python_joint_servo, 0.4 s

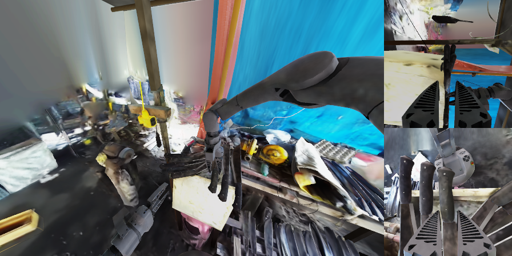R joints 63 -12 -142 -78 27 24 62, 494 -110 20, -13 -13 -98, 34 93 -17, 45. L joints 107 22 -8 -120 -100 20 -24, 382 158 26, 89 -45 -7, 6 -3 100, 44. Base. Camera 57 24 563, 87 0 -50, 0 -100 0
right.servo_j([1.102, -0.205, -2.485, -1.363, 0.463, 0.427, 1.082])
right.gripper.move(0.045)
left.servo_j([1.862, 0.379, -0.138, -2.096, -1.753, 0.347, -0.418])
left.gripper.move(0.044)
base.move(0.000, 0.000, 0.000)

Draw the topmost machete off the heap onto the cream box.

right.servo_j([1.106, -0.201, -2.486, -1.364, 0.467, 0.429, 1.082])
right.gripper.move(0.051)
